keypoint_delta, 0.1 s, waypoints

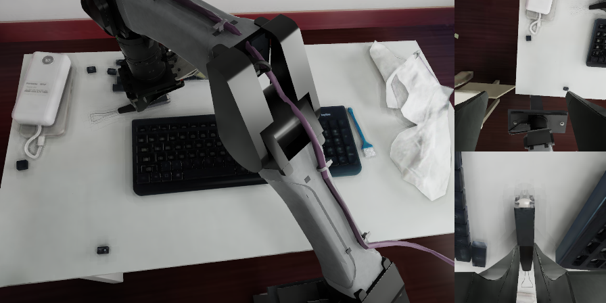R -121 539 343, 8 100 4, 36 1 -93, 14. L -310 242 179, -9 88 47, 98 0 19, 87. Camera 558, 8 91 41, 100 -8 0

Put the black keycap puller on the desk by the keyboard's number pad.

R512440488501500491491500517 L500500500
